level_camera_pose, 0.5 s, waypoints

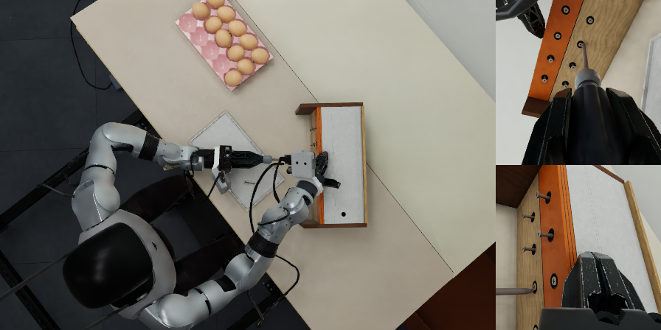R 182 1091 64, 46 50 73, 82 -56 -13, 0. L 21 1152 56, 100 6 -3, -6 93 -36, 26. Camera 1221, 0 100 4, 100 0 0
R546773266546550573582444487000 L505788264600506497494593464026

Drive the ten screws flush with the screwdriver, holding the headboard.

R544777265544554572584447489000 L505787264600505498494600496000
